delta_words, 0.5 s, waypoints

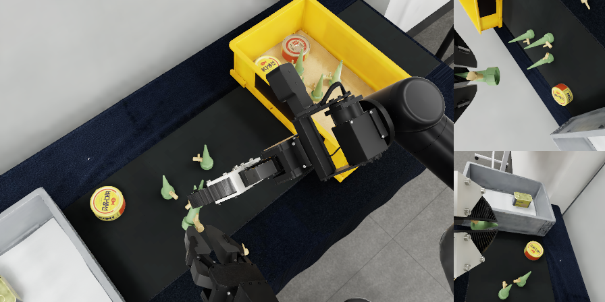R -50 835 333, -73 68 -6, 52 61 59, 13. L -43 846 274, -38 47 80, -89 -43 -17, 23. Camera 1117, 0 89 45, 100 0 0

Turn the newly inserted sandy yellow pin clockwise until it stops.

R right 0 tipaway 0 close 13 L left 1 down 2 away 3 tipaway 0 close 18
